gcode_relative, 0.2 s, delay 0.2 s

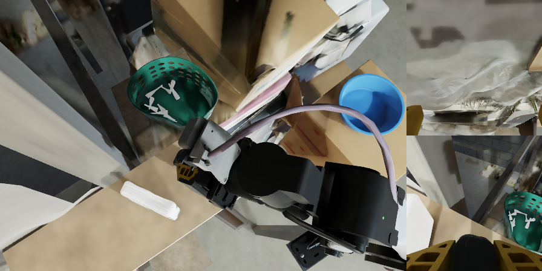R 296 -78 342, 71 47 -53, 53 -85 -5, 30. L 192 362 191, 84 2 -54, 3 -100 0, 94. Camera 204 -45 859, 21 -13 -97, -53 -85 0

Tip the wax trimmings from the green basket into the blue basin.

T1 G91 G1 X0.2 Y0.6 Z-0.2 A0.0 B0.4 C0.4 S42.2
